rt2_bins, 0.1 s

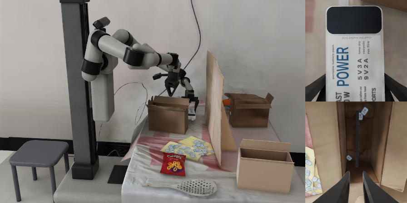R 362 27 222, -8 6 -100, 18 98 4, 18. L 467 214 47, 1 -49 -87, -100 -6 3, 69. Camera 450 -1750 826, -10 93 -34, 99 11 0

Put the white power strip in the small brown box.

0 128 128 128 128 128 128 201 125 137 134 124 135 140 177
